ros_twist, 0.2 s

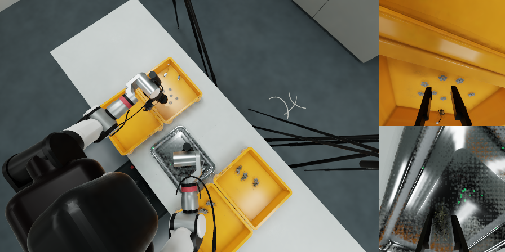R 286 -10 21, 7 -11 -99, -86 -52 0, 34. L 382 364 50, -9 -3 -100, -35 94 0, 32. Camera 301 -21 1019, 12 14 -98, 78 -63 0

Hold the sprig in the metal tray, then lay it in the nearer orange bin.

right_twist: {linear: {x: 0.018, y: -0.032, z: -0.006}, angular: {x: 0.16, y: 0.07, z: -0.02}}
right_gripper: {position: 0.034}
left_twist: {linear: {x: 0.000, y: 0.000, z: 0.000}, angular: {x: 0.00, y: 0.00, z: 0.00}}
left_gripper: {position: 0.032}
